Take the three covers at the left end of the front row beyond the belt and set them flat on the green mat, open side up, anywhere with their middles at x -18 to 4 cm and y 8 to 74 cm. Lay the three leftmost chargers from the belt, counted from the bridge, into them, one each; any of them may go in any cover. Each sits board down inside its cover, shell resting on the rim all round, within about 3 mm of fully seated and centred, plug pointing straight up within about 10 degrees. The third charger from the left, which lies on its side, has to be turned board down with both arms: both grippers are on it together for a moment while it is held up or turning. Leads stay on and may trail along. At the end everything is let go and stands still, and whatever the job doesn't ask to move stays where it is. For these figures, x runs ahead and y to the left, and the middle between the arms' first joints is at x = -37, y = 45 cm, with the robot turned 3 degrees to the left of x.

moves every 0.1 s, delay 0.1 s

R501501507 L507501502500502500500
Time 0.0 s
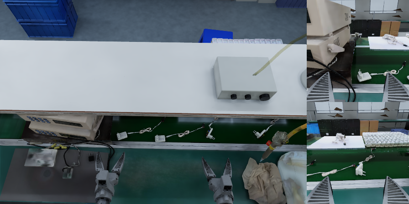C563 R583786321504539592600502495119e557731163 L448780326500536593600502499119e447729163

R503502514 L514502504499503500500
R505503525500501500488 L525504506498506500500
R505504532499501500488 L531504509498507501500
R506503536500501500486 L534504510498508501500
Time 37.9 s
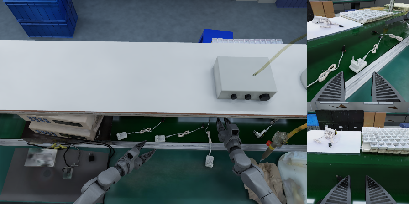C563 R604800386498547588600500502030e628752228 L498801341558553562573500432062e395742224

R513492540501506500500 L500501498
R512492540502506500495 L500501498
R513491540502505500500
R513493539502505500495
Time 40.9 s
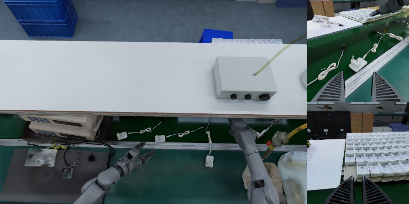C563 R618801431510546588599501489018e611759271 L498801341558553562573499432062e395742223

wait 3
R501500505
R501501510
R499500518500499500500
R499500524
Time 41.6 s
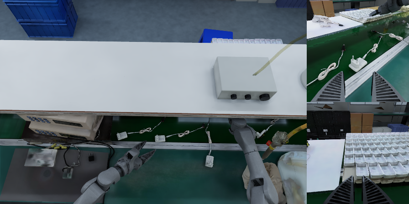C563 R619801434510546588599500489018e610758274 L498801341558553562573499432062e395742223

R500498527501499501500
R500497527
R500499525
R499500524501499501500
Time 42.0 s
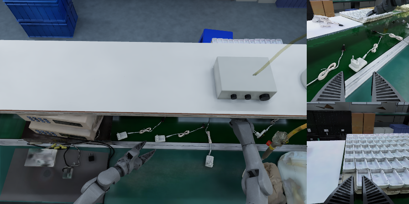C563 R620802443509546588599500490018e604756283 L498801341558553562573499432062e395742223

R498503518
R499505514
R498510510
R498511508
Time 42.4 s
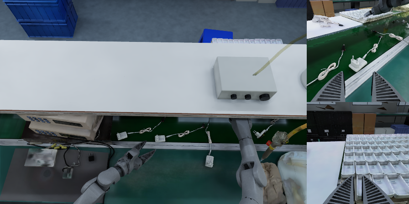C563 R621804449508545589600500491018e599753290 L498801341558553562573499432062e395742223

R498509505
R498506504
R497503502500500500483
R497500501500500500483
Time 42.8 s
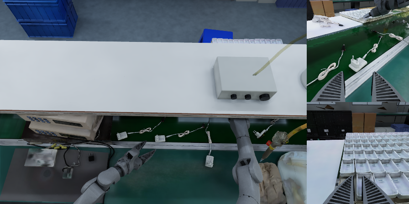C563 R621808451508545589600500491010e595751293 L498801341558553562573499432062e395742223

R498500500
R499502500
R499502499
R499501500
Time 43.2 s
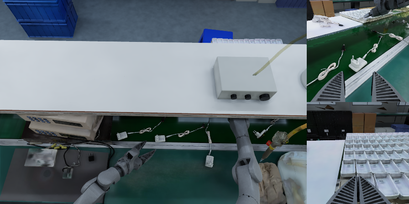C563 R620807451508545589600500491001e595751293 L498801341558553562573499432062e395742223

R499494498
R499488496
R499484495
R499485494
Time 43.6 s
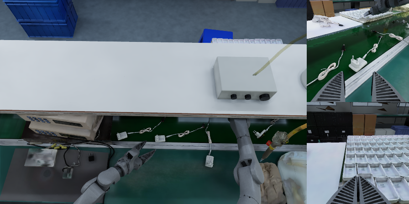C563 R619803451508544589600500491001e597752292 L498801341558553562573499432062e395742223

R500493495
R501500497
R501503498
R501502498
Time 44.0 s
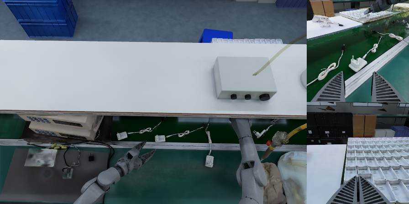C563 R619800450508545589600500491001e599752290 L498801341558553562573499432062e395742223

R501502498
R501503499
R501502499
hold
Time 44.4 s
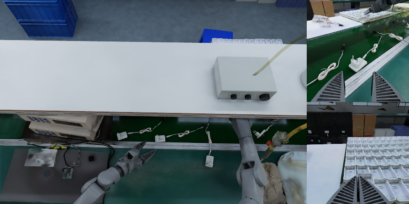C563 R619800450508545589600500491001e600752290 L498801341558553562573499432062e395742223

hold
hold
hold
R496499494 L502500502500503501500
R492498488 L504500504500505501500
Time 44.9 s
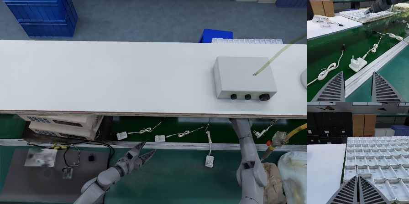C563 R619800450508545589600500491001e600753289 L498801341558553561573499431062e395742224

R486498478 L505501509500508502500
R483498471 L506500511499510502500
R480501468 L505498514499511503505
R480503467 L504498515500511503505
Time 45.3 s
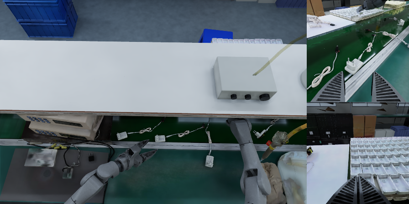C563 R613797442508544589600501490001e604757281 L501802343564555553564499423063e393740233

R479503467499500500500 L504498516500511503500
R480504467499501500500 L505496517500511503500
R479505468 L504494519501511503500
R479505468499501499500 L502495520501510503500
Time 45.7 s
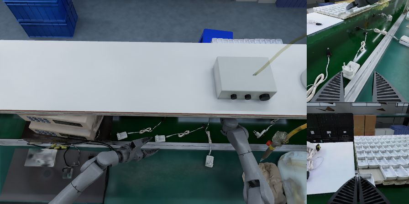C563 R605796430509545589599501489001e607762270 L505803345571559540550498414066e392737246

R479505467499502499500 L503494521502510503500
R478504468e494514476 L504493521502510503500
R477504468499501501500 L504492520501511503500
R478505468 L505492520501511502500
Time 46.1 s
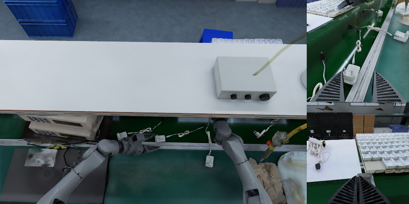C563 R597796418512545588599500487001e606767261 L508804349574562527536499407066e394736259

R477505468500501500500 L504493521502510502500
R478504468500502500500 L504496519502509502500
R478503468 L504502515501505501500
R478502469500502500500 L503508511
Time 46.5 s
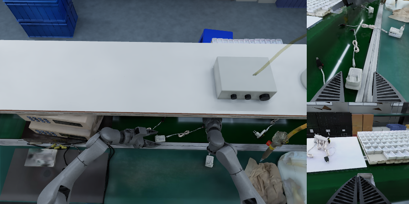C563 R589797406514545588599500485001e604771253 L510804354575564517523499403066e397736270

R478502469e479514477 L505513506
R477502469500501500500e474515475 L507514504
R478504467499502501500 L509512505
R479503468 L509511506
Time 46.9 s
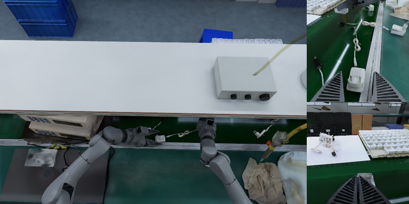C563 R580797394516545588598500482001e597775244 L512809355575564516522499403066e400738272

R478502469500501500500 L507508506
R479501469500502500500e468510471 L505506505
R479500469e461510469 L502503504502500500460
R477504467499502502500 L501501503501500500460
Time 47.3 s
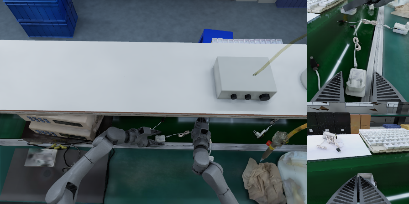C563 R573796382518545588598500480001e589778234 L515813356575564517522499403057e402741274

R477504468 L499501502501500500460
R480501469500502500500e473500470 L499501502501500500460
R481499470e468498467 L499501502500500500460
R476503467499502501500 L498501502500499501460
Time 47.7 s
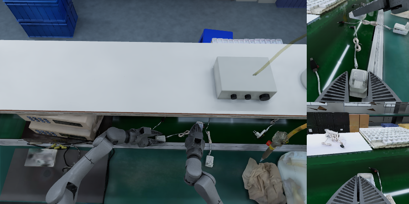C563 R564797370520545587597500478001e579779223 L515812356576563517522499402042e402741274

R478503468 L498494503
R481500470500502501500 L499486503
R482499470e474489466 L500480504
R482499470500503500500e470486463 L501479502
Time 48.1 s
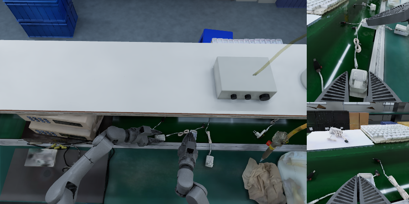C563 R555797358521545587597500476001e573777212 L515810358575564518523500403042e401740274

R478505467499503501500 L496484501501493499490
R481505470 L491489501501486498490
R484507472e485483469 L489500493499483499490
R485510473500502500500e481480467 L489502491498483499490e498518466
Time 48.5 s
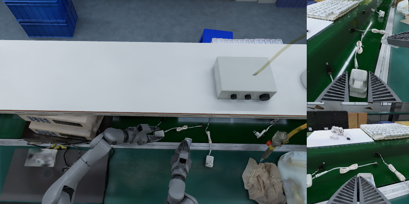C563 R547798347524545586596500474001e565772200 L512802361573562529536502407042e399740269

R482518472 L490502490499484499490e502522466
R485518477 L495502489498485498490
R492512486e488485481 L499503489498490498490
R494510490e483484482 L499501492499492499490
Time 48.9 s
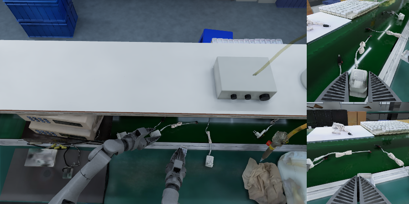C563 R541804337524546585596500473001e561766190 L507801360565561545556501417042e399747257

R494513489 L497499495499492499490
R494511490 L498498496499492499490
R495507493e486486488 L498499497500493499490
R497504495e486487489 L500499497500496499490
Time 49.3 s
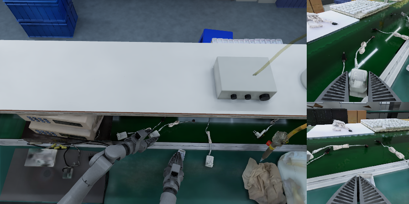C563 R538809334524546585596500472001e557762186 L505800359559561552566501424042e402752252

R498507495 L499499496499495499490
R499504499 L498498498500494499490
R500503501e495497498 L500498497500495498490e502504492
R500503501e495497498 L499498497500495499490e500501494
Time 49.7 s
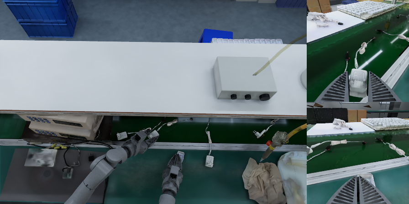C563 R537812332525546585596500472001e554759184 L504800358556561557571501430042e404756248

R500503500 L497497500500495500490
R500503500 L498498499500495499490
L499498499500496499490
L501500497
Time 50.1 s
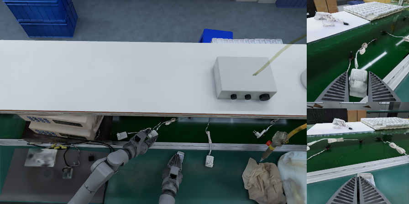C563 R537813332525546585596500472001e553758183 L502799359552560561576501435042e405757246

L501499498e497496500
Le496495501
hold
hold
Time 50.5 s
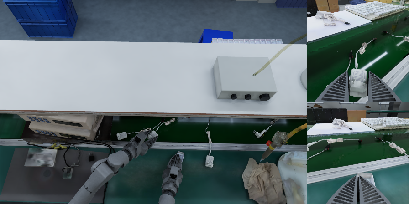C563 R537813332525546585596501472001e553758183 L502799358551560561577500436042e405757246

hold
hold
hold
hold
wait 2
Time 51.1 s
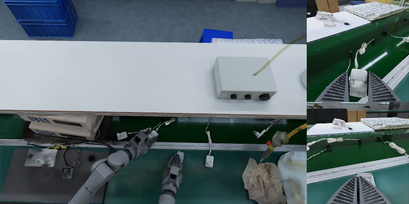C563 R537813332525546585596501472001e553758183 L502799358551560561577500436042e405757246

R500501500500500500519
R500501500500500500519
R500500500500499500514
Le493492503
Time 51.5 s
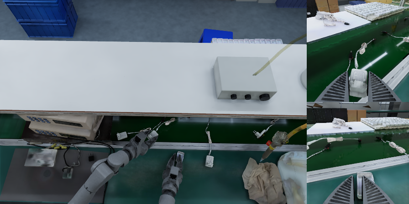C563 R537813332525546585596500472018e553758183 L502799358551560561577500436042e405757246

R500493503 Le492491503
R500487506 L498500502
R503479514500497500500
R507473521501496500500
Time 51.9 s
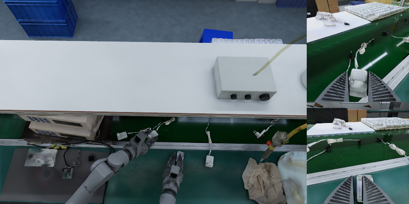C563 R538811333524547585596500473018e553759184 L503799358551560561577500436042e403755247

R513474525501496500500e494505509
R513477526500496500500e493507512 Le492490503
R518480525500497500500 Le492489503
R520482526501497500500 L498499502
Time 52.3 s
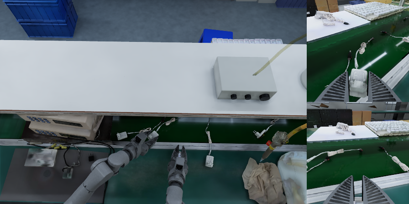C563 R543802342519547586598500479018e552761188 L503799358551560561577500436042e402754247

R520488525
R521491525
R523494525501498501500
R524495525
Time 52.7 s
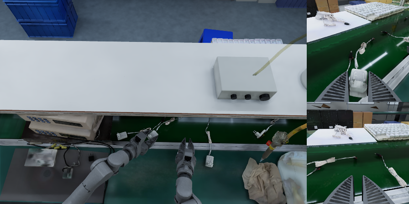C563 R552799352517546587598500481018e552766195 L502799358551560561577500436042e401753248

R525496524 Le494492502
R524496524 Le494492502
R524496524501498500500 L498500501
R524497524
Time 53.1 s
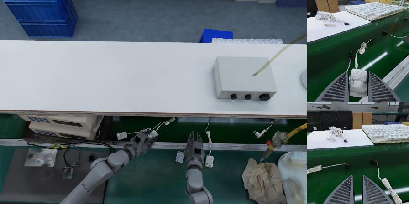C563 R564799361516546587598500482018e554772204 L502799358551560561577500436042e400751248

R524498524
R524498525
R524497525500498500500
R524497525
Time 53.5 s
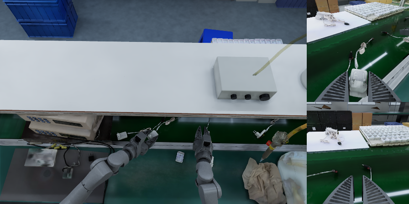C563 R575799369515546587599500483018e557776214 L502799358551560561577500436042e400751249

R524497524
R524497524 Le496494502
R525497525501498500500 Le496494502
R525497525 L498499501
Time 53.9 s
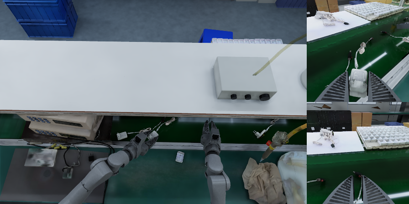C563 R586799378514546588599500484018e562779225 L503799358552560561577500436042e400750249

R525497525 L500500500
R525496525
R526496525501498500500 L506500496500498499490
R525496525 L511500493500495499490
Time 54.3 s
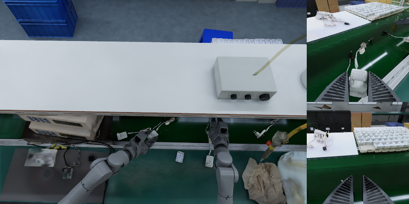C563 R597800387513546588599500486018e569780234 L502799358551560562577500436042e400751249

R526494526 L521501485499492498490
R526494527 L527501481499489498490
R526494527501498500500 L530500479499488497490
R526494527 L531498480499488497490e540533493
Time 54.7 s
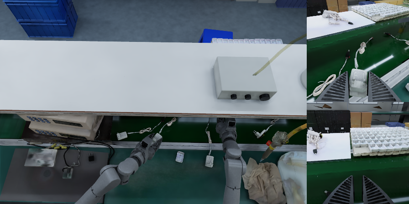C563 R608801396511547588599500487018e576780244 L510800353543560568585499447042e410762246

R526493527 L528499482500487497490e543529491
R525493528 L528497483500487497490
R523493529502499500500 L527498482500487497490
R522493530 L528498483500487497490
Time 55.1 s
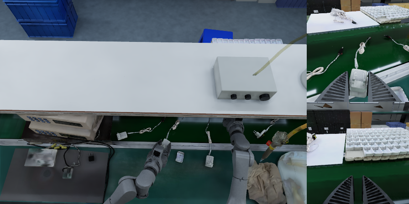C563 R618801405510547588599500488018e583777254 L520800345532559574593497463042e428774241

R520494531 L526500483499486497490e559517472
R518493532 L526501483499486497490e563512464
R512494532 L527505481498490497490
R509493530 L521507484498493497490
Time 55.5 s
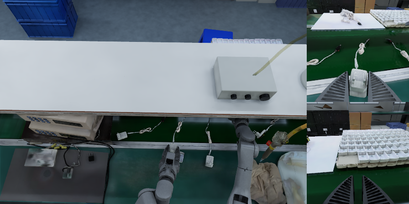C563 R626802416510546588599501488018e587773263 L531800338519558579598495480042e449779231

R507494525 L514506489499494498490e527498479
R504493515 L508504493499496499490e521497480
R503494513 L509506492
R503495513 L508507493
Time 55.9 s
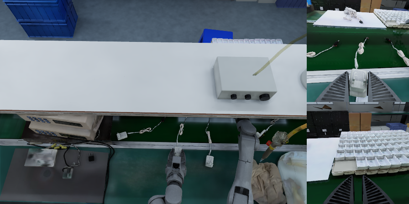C563 R629801423510546588599501488018e589770271 L536801334515558580599492487042e459779224

R503495513 L507507494
R502495512 L505505496e512496482
R501495510 L504504496e514494478
R502494508 L506507493
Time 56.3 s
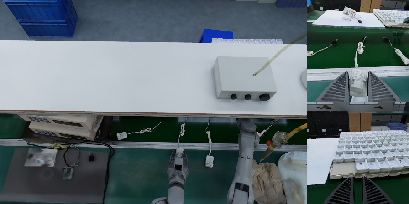C563 R630802427510546588599501488018e589768274 L538803333515558580599493487042e461778221

R502495508 L504506494
R501495508 L504504496e509495486
R501495508 L503503497e511494483
R501495506 L504504495
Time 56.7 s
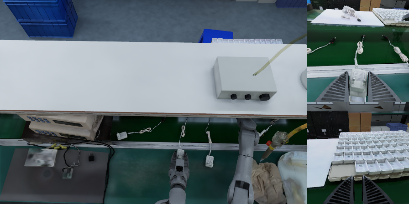C563 R630802429510546588599501488018e589767276 L540804332515558580599493487042e464777216

R500495504 L501503498
R500495503
R500496502 Le502498496
R500496502 Le502498495
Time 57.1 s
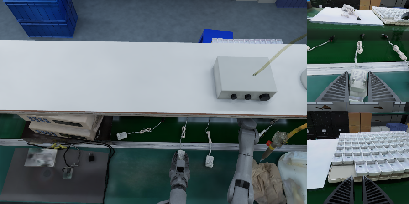C563 R631801430510546588599501488018e589767277 L540805331515558580599492487042e466776214

R500497502
R500497501
hold
hold
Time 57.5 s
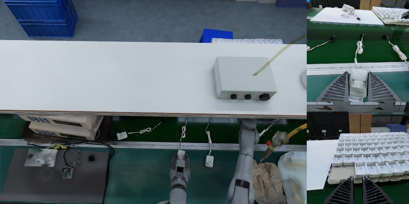C563 R631800431510545589599501489018e589766277 L540805331515559580599492487042e466776213

hold
hold
hold
R500501505499498500500
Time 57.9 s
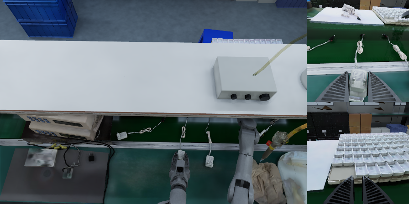C563 R631800431510545589599501489018e589766278 L540805331515559580599492487042e466776213

R500502510
R502499518501498500500
R500498524501497500500
R501497526501497500500
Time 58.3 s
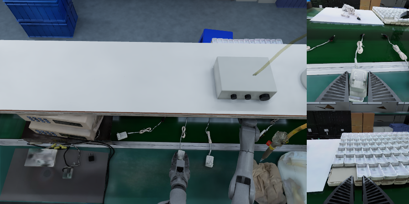C563 R630802435507546588600501492018e590763282 L540805331515559580599492487042e466775213

R502495527501497500500
R502497525501497500500
R502497523501497500500
R501501518
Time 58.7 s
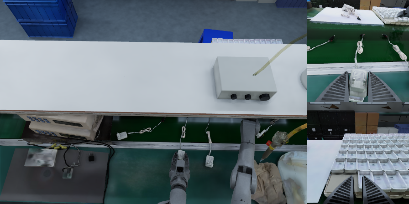C563 R630803444502546589600501497018e591755291 L540805331515559580599492487042e466775213

R502503514
R499507511
R498509509
R498506507
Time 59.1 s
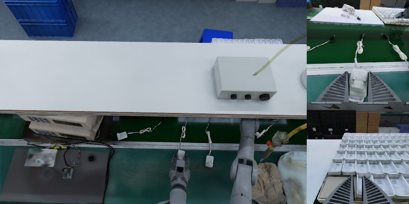C563 R631807449502546589600500498018e590747299 L540805331515559580599492487042e466775213

R498503505
R498499504500500500482
R497498502500500500482
R498498502
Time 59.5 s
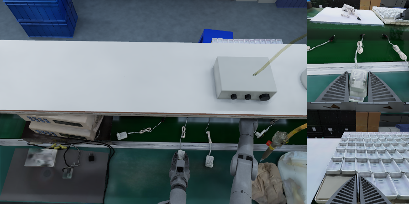C563 R631808450502546589600500498002e589742302 L540805331515559580599492487042e466775213

R499503499
hold
hold
R499496497
